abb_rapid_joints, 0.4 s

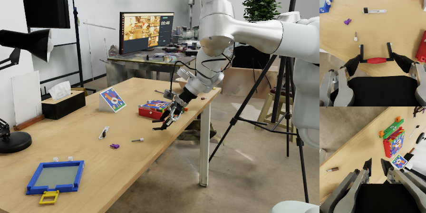R joints 39 20 -79 109 -11 12 -40, 531 -203 110, 46 40 -79, 41 70 59, 29. L joints -40 -58 95 -107 -148 -26 -71, 550 179 35, 56 29 -77, 47 -88 1, 86. Camera 121 1120 484, 40 -86 -33, -91 -42 0
T_ROB_R: MoveAbsJ [39.2,19.5,-79.4,109.0,-11.4,12.0,-40.5], vmax, fine, tool0;
T_ROB_R: g_MoveTo 29.3;
T_ROB_L: MoveAbsJ [-39.9,-58.2,94.6,-107.1,-148.1,-26.2,-71.0], vmax, fine, tool0;
T_ROB_L: g_MoveTo 86.5;

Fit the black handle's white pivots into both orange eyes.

T_ROB_R: MoveAbsJ [34.3,22.6,-77.0,102.0,3.9,11.4,-39.9], vmax, fine, tool0;
T_ROB_R: g_MoveTo 30.4;
T_ROB_L: MoveAbsJ [-39.9,-58.1,94.6,-107.2,-148.1,-26.2,-71.1], vmax, fine, tool0;
T_ROB_L: g_MoveTo 76.8;
